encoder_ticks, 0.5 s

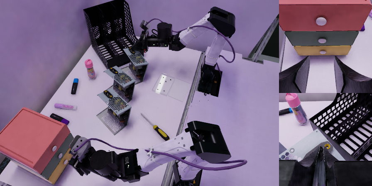R joints 5 86 37 42 -6 8, 439 -242 166, 98 19 -12, 17 -97 -15, 5. L joints 27 79 44 23 31 6, 404 421 201, 98 -7 -18, -7 -100 0, 38. Camera 84 595 942, 21 -57 -80, -94 -35 0
2107,3025,2464,2530,1985,2141,5,2360,2946,2546,2308,2405,2116,38

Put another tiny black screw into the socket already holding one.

2107,3018,2477,2548,2009,2148,1,2360,2946,2546,2308,2405,2116,38
